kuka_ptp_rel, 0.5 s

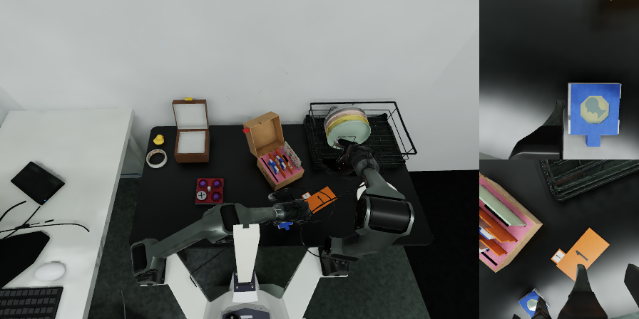R joints -12 83 -46 3 41 8, 285 -355 196, 27 -2 -96, -38 -92 -9, 39. L joints -75 151 -120 17 66 -102, 183 -172 43, 24 8 -97, 27 -96 -1, 77. Camera -167 10 1078, 51 -2 -86, -5 -100 -1

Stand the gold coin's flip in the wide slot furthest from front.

R: GRIP(38.1)
L: PTP_REL {A1 0.29, A2 1.46, A3 0.03, A4 0.25, A5 -1.60, A6 -0.34}
L: GRIP(77.9)
